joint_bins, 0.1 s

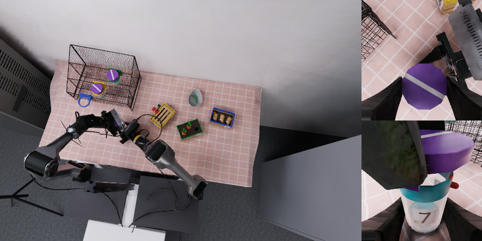R joints 58 134 -56 0 -56 -2, 272 162 22, 48 81 -33, 86 -51 0, 48. L joints -15 83 -41 -32 35 59, 269 163 100, 26 -32 -91, -77 -64 0, 59. Camera -6 -209 1212, 29 4 -96, 14 -99 1

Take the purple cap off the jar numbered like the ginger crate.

128 128 128 128 128 128 6 128 128 128 128 128 128 45
